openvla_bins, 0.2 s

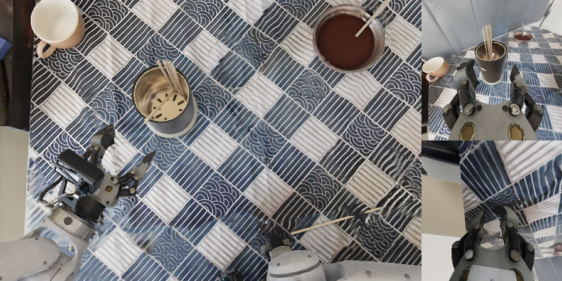R 136 239 804, 3 11 99, -27 -96 11, 33. L -135 3 687, 53 -81 25, 84 53 -7, 71. Camera 866, -2 -11 -99

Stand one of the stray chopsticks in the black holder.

129 127 128 128 128 128 68 128 128 128 128 129 128 147
